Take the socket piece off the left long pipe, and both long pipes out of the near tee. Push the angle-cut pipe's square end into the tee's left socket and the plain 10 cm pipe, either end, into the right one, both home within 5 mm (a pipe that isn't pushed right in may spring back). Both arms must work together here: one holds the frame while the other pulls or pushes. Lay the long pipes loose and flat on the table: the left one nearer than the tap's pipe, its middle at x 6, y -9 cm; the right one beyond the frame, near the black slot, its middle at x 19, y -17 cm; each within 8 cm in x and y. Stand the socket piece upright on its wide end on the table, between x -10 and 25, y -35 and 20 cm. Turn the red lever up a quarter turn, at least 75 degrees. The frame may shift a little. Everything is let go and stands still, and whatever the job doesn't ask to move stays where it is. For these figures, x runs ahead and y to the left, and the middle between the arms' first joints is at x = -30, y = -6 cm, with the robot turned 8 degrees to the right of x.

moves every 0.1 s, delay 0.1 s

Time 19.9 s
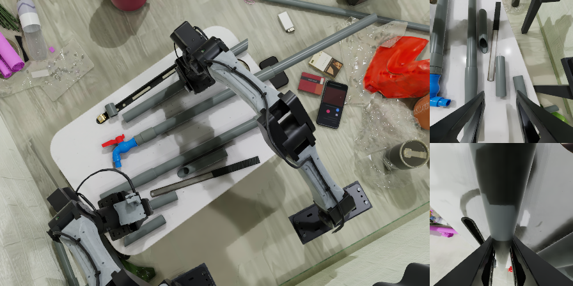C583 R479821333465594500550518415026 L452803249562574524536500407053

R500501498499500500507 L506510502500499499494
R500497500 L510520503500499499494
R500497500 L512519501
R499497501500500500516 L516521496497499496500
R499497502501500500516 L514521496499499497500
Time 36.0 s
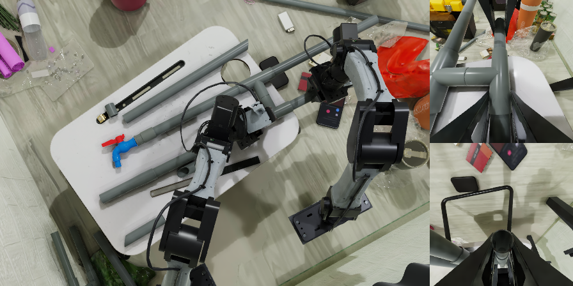C583 R564820323468594487541501409025 L530817308573559535543501410033

R466510487494498515490 L504496501501501498490
R470509488494499513490 L504496501
R479503491495500508490 L505495501
R483499492496501506490 L506494501502502498490
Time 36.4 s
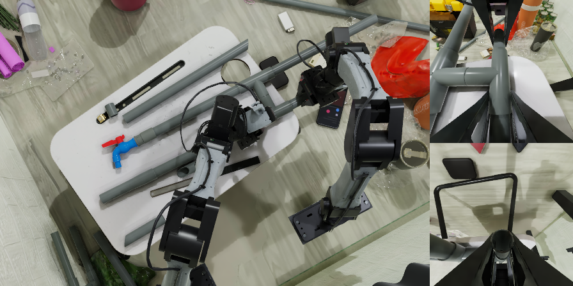C583 R558821321461591485543503410025 L530817308572559536544501410033

R482497492497501505490 L507494501502502498490
R481494491497501504490 L507493501502502498490
R480494491497500504490 L507493501502502498490
R480498492496500507490 L507493501502502498490
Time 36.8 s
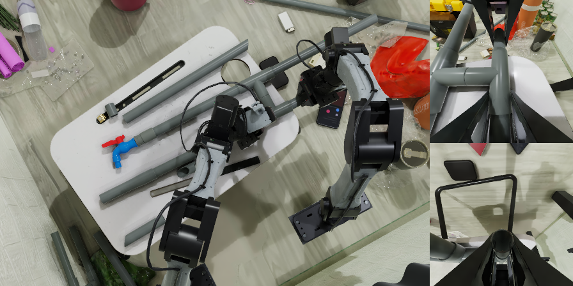C583 R558821321463592486543503410025 L530817308572559536544501410033

R480501493495500510490 L507493501502502498490
R480501493495500511490 L507493501502502498490
R480501493495500511490 L507493501502502498490
R480501492495500511490 L507493501502502498490
R480501492495500511490 L507493501502502498490
R480501492495500511490 L507493501502502498490
R480501492495500511490 L507493501502502498490
R480501492495500511490 L507493501502502498490
R480501492495500511490 L507493501502502498490
R480501492495500511490 L507493501502502498490
R490501497498500505507 L503496500501501499490
R500500501500500500500 L500499500500500500490
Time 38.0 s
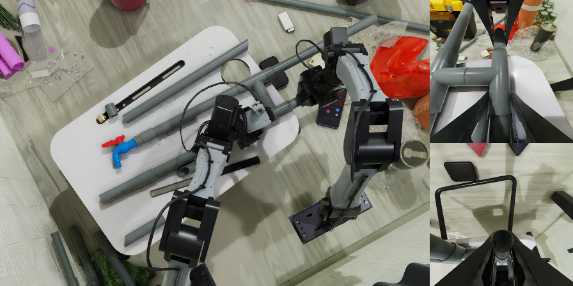C583 R558821321464592486543503410025 L530817308572559536544501410033

R500500500500500500531
R499500499499500500531
R499500499499500501516
hold
